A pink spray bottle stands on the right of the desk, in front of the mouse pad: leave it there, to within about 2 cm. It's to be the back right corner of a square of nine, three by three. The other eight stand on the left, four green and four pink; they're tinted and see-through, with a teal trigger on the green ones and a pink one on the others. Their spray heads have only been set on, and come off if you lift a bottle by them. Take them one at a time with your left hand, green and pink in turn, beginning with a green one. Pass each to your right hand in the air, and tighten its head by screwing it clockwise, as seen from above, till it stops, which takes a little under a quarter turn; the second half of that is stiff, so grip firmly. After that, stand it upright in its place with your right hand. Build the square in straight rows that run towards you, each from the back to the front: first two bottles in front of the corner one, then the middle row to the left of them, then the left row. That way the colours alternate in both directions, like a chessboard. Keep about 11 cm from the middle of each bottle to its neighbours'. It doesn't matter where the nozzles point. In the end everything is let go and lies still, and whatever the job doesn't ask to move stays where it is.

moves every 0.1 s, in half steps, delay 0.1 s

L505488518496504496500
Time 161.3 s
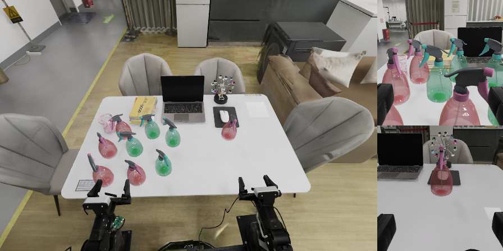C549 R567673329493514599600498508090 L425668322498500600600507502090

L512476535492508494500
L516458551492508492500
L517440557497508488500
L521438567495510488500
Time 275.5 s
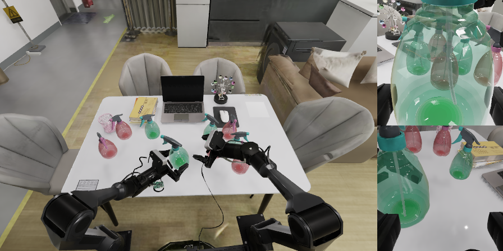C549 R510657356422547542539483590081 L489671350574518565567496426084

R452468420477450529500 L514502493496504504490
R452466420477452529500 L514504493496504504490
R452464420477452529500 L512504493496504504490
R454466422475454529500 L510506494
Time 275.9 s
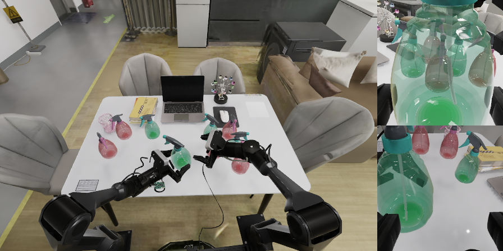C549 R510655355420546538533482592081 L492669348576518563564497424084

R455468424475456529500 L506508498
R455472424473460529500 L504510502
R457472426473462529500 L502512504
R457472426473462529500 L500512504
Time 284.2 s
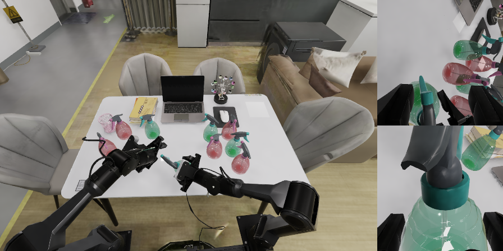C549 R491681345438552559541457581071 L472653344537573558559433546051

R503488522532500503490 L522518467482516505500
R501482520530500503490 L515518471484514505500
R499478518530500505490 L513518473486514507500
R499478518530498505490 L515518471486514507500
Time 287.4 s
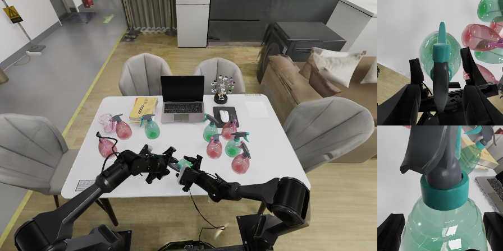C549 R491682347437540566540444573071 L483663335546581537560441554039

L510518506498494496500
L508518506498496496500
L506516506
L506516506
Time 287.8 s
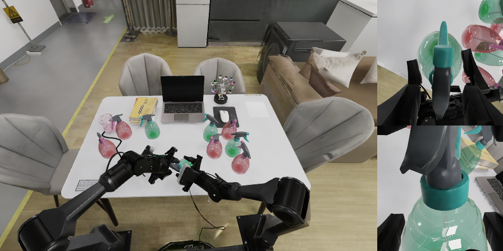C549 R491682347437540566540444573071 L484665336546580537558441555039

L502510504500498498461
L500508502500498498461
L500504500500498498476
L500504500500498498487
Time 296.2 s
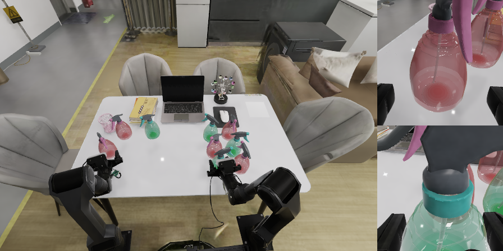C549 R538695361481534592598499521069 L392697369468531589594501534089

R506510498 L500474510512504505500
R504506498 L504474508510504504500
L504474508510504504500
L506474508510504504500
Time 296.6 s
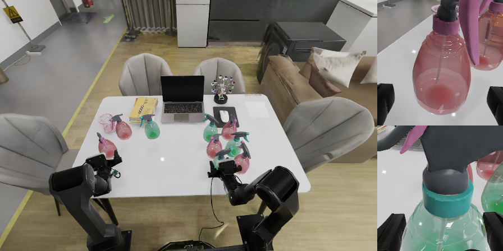C549 R539696361481536591598498521069 L391697370467530590594500534089

L506474508510504504500
L506478506508504504500
L504482504506504504500
L502486502
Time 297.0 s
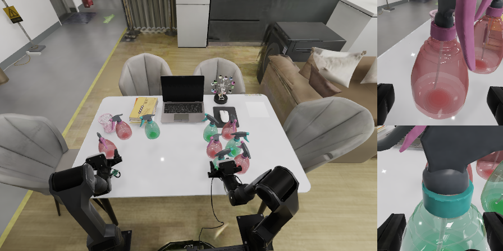C549 R539696361481536591598498521069 L392695370468528591595501533089

L500490500
L500494500
hold
hold
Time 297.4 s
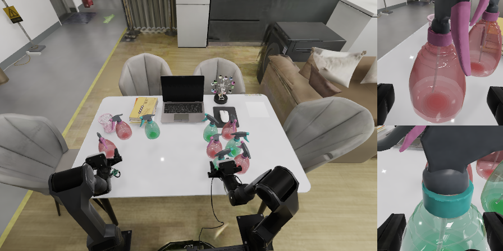C549 R539696361481536591598498521069 L392694371469526591595501532089

hold
R500496502502500500514 L489518522
R500496502502500500512 L480538543502500502500
R500496502502500500509 L478544547502500504500
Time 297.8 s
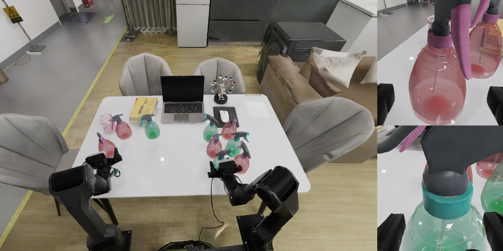C549 R539696361481535592598498521079 L391695374469525592595501532089

L478550547
L480546547
R500494494 L484538541
R501490488 L489530532
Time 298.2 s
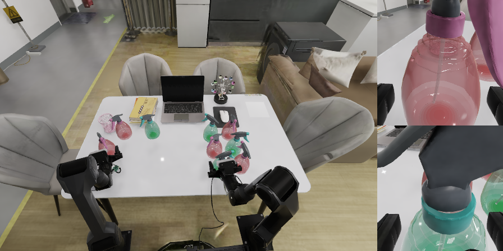C549 R539696361481535592598498521079 L388702382468524592595502532089

R503480470 L493520518
R508470454 L497512512
R511468440 L500508506
R513474433492500498500 L500506504
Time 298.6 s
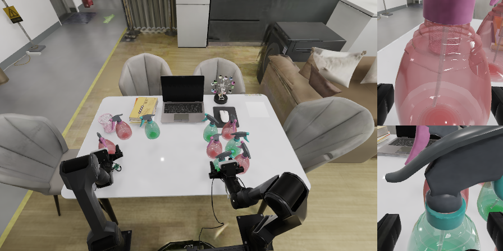C549 R540688356481529594598498520079 L387704384469524592595502532089

R511488438486500495500 L500504502
R508500446484498495500
R502514464484496495500
R495522478486494495500
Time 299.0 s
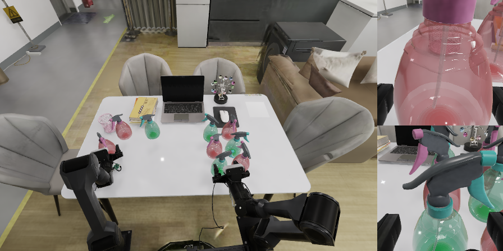C549 R543682349484529594598499517079 L387705384469524592595502532089

R489528485486492493500 L500504500500500500476
R485528487486490493500 L500504500500500500476
R485528487488490495500 L500502500500500500483
R483528487488490495500 L500502500500500500484
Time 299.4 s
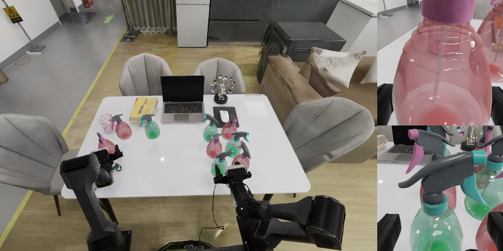C549 R544683348484530594599499517079 L387705385468524592595502532082

R484522489490492496500 L500502500500500500484
R488518493492494498500
R494510496494496498500 L500484500
R496506498 L500466498
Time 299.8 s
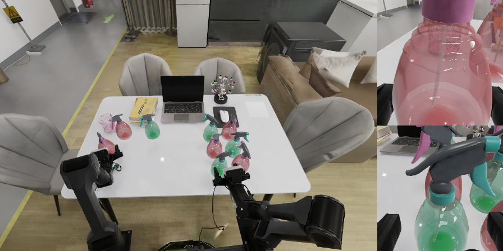C549 R542686347481535592598498520079 L387705385468524592595502532082

R484500491492490500500 L522446497498506498490
R471496483486482501500 L542430494500512498490
R467494480484480503500 L546436490500512498490
R467492480484480505500 L567454487498518496490
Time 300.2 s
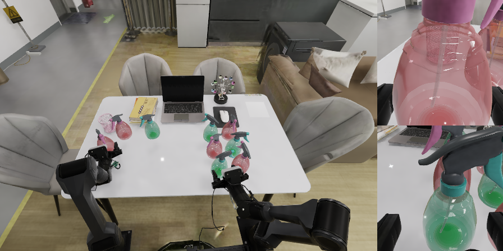C549 R538687344474541587596499529079 L390695384471523593596503529082

R467488478484480507500 L581468484498520496490
R467488478482478507500 L585474482498522496490
R465484478482476505500 L589476480498524496490
R461480478484476505500 L589476478498526496490
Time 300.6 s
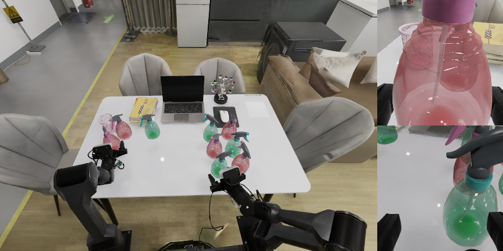C549 R534686340463549579591504540079 L402690383482524595598502518082

R459478478486474505500 L589478478498526494490
R459472482488474507500 L591482476498526494490
R459468486490472508500 L591484474498524494490
R457464488490472506500 L589486474498524496490
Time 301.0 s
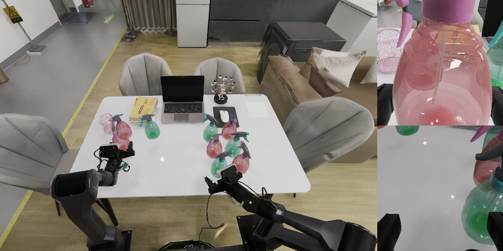C549 R528684337452553570585508552079 L416686380497524597600501503082

R459460488492470506500 L587486472498524496490
R458458490494472508500 L587488470498526494490
R460456492496472510500 L585488470498526494490
R460452494495472512500 L586490468496526494490
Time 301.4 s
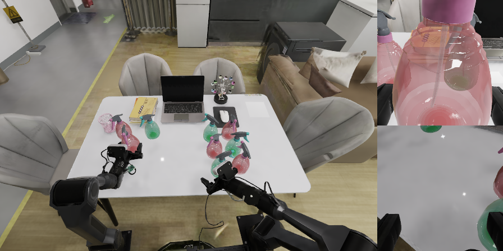C549 R523679336443555561576508564079 L430682376511522597599500488082

R456446494497470516500 L588492466496526496490
R454446492495470516500 L584492466496526496490
R452448490497468514500 L584494464496526496490
R452446490495468516500 L584492462496526496490
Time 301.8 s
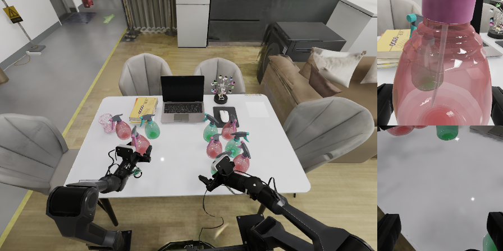C549 R519673338435553554568508573079 L444679372527521594596499473082

R452446490497466516500 L582494462496526496490
R454444492499466516500 L580494462496526496490
R454444492499466518500 L580494460496526496490
R454442492499468518500 L580494460496526496490
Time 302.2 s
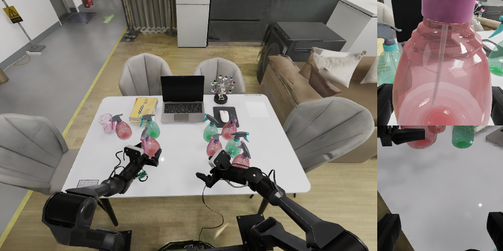C549 R515668340429553546557505582079 L457675366541520589591499458082

R456440494501466520500 L578494458496526496490
R456436496503466522500 L578494458494526496490
R458436496505466522500 L576492457496524496490
R458430496505466524500 L576490457496524496490
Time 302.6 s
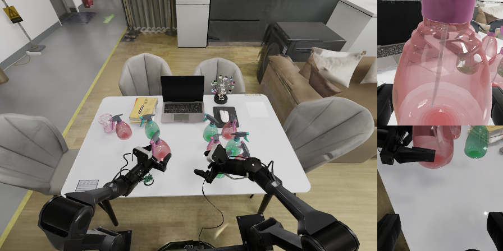C549 R511664343423551538545501589079 L471673360555519581583498444082

R460428494505466526500 L576486459498526496490
R464426492505468526500 L570484465498524496490
R469434487503474526500 L549488476498516498490
R471434485501476526500 L541490480496512498490
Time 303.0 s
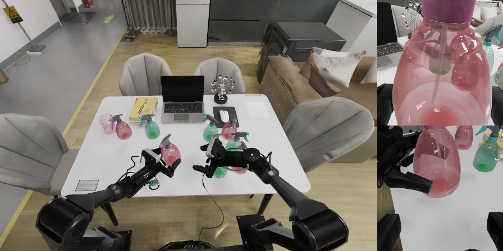C549 R509660346418548531533497594079 L482670353566517573574498433082

R471436483501478528500 L535492482496510498490
R473436483501478528500 L535492482496510496490
R473436481499480528500 L531494483498510496490
R475436481499482528500 L525496487498508498490
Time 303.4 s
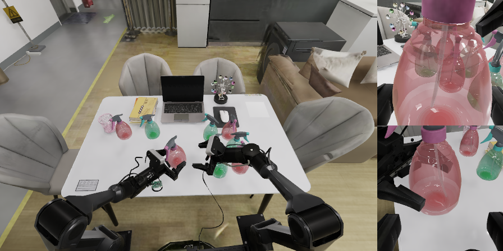C549 R508659347416547527527494596079 L487669350571517569570498429082

R475438479497482528500 L520496491496506498490
R475438477497484528500 L520494493496506498490
R477438477497484528500 L518496493496504498490
R477438477497484528500 L516498493496504498490
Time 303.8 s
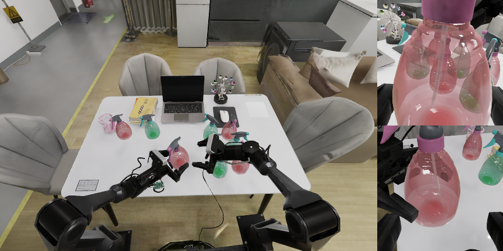C549 R507658348414546524524493597079 L490668349574517566567498426082

R477438477497484528500 L514498493
R477440475497486526500 L510498498
R479440475495488526500 L506500500
R479442475495488526500 L502500504
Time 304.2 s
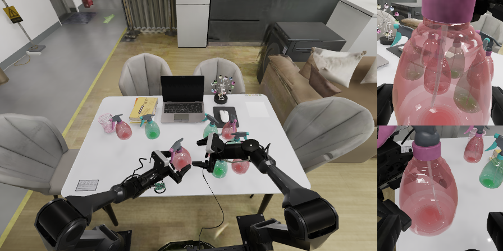C549 R507657348414545523522492597079 L492667347575517564565498424082

R479444473495488526500 L500500504
R481446471493488526500 L500500506
R481446471495488526500 L500500506
R481450473495490524500 L500500504
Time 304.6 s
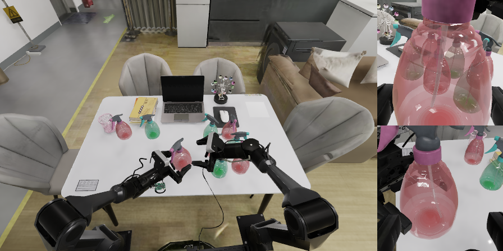C549 R506655348412543521520493598079 L492667347575517564565498424082

R485458479495492520500
R489468483497494514500
R495482488498496510500
R496492494
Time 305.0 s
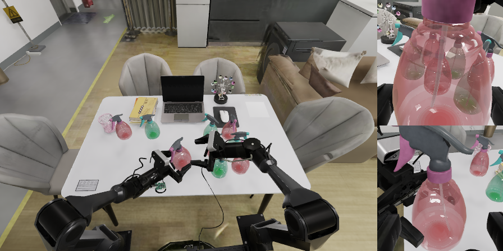C549 R504650345409536518518496598079 L492667348574517565566496425082

hold
hold
R500504498
R500504498
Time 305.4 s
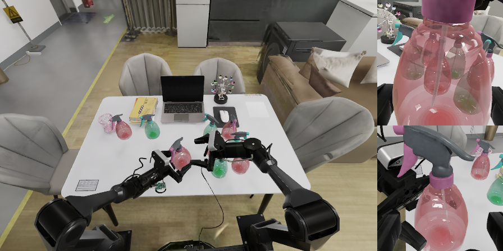C549 R504650345408535518518496598079 L492667348574517565566496425082

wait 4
R474516505500498500500
R449530512502498502500
R429542519504498504500
R449534520
R453528518
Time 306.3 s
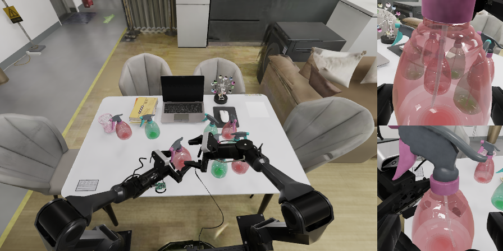C549 R495654347407533517516495599079 L492667348574517565566496425082

R449522514
R452518510
R460508508
R474498507
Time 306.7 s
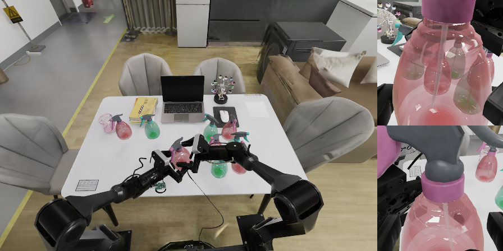C549 R489659348408534517517497598079 L492667348574517565566496425082

R482492503
R488490501
R490488500
R492488500
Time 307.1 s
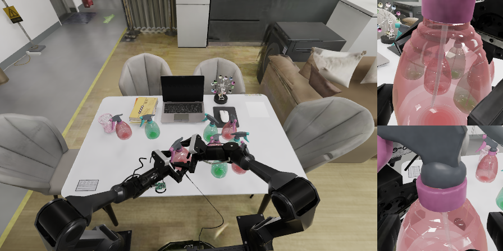C549 R487660349408534518518497598079 L492667348574517565566496425082

R494490500
R494490502
R494490502
R496492500504498500465
R498494500502498500465
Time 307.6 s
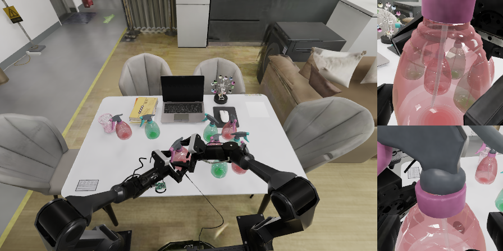C549 R486659348407533517517496599070 L492667348574517565567496426082

R500496502502500500476
R500496500502500500477
R500496500502500500477
hold
L500502498502502500514
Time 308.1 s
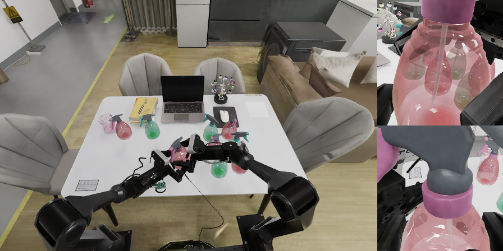C549 R486659349407533517517496599069 L492667348574517565567496426082

L500502498502502500509
L500502498502502500506
hold
hold
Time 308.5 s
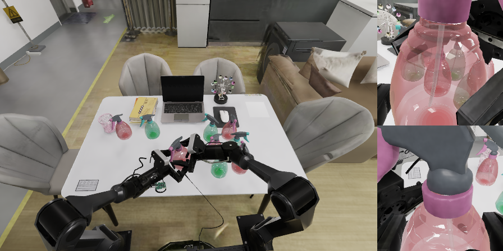C549 R486659349407533517517495598069 L492667348574516565566496425089

hold
L487500487
L473498477
L452494460
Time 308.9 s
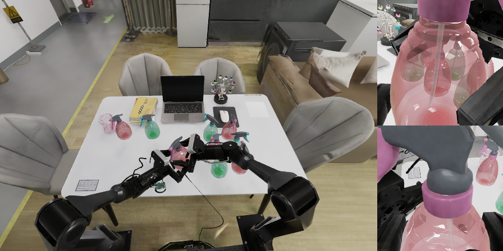C549 R486659349407533517516495599069 L491667347575516564566497425089

L438488449
L438488449
R500512500502496492490 L430500461492488502500
R498522500507492486490 L421514470486478505500
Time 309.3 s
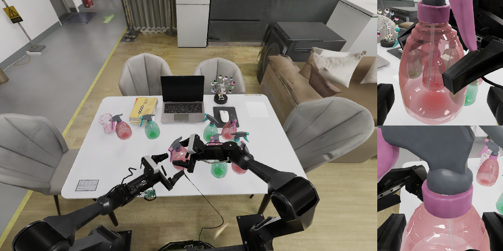C549 R486659348407534517516494599069 L482663337576514563564498423089

R498522500507492486490 L431520485486476505500
R496528498505490486490 L432530501480468507500
R496532498505490484490 L429538513476460507500
R494534496505488482490 L425536525468454507500
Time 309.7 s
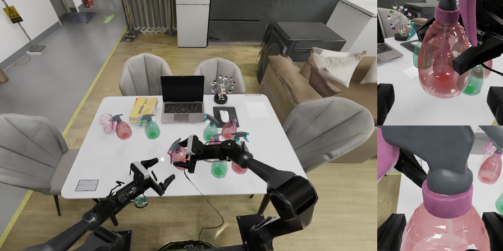C549 R486661348409540514510487599069 L472665335567520572574497432089

R492536494507488482490 L423532528464452504500
R492536494507488482490 L431516529462454502492
R494538494507488482490 L439496527464456498492
R494538496507488480490 L447480524462458492489
